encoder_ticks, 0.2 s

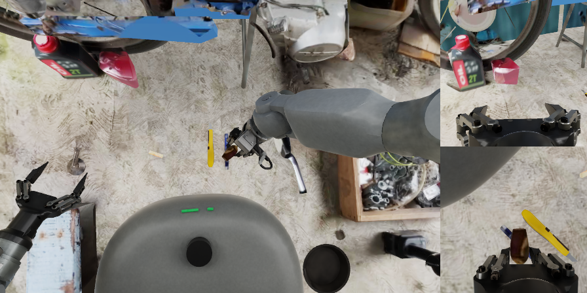R joints 20 72 -117 74 25 8 -28, 348 -101 66, -22 22 -95, 70 72 0, 32. L joints 115 -64 -51 -115 -23 10 21, 298 328 240, 77 -24 -59, -29 -96 2, 97. Camera 305 0 894, 7 -8 -99, -1 -100 7
2273,2872,718,2891,2333,2134,1726,32,3354,1323,1469,738,1792,2166,2288,97

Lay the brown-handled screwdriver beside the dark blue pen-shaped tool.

2276,2908,682,2851,2199,2257,1721,0,3354,1323,1469,738,1792,2166,2288,97
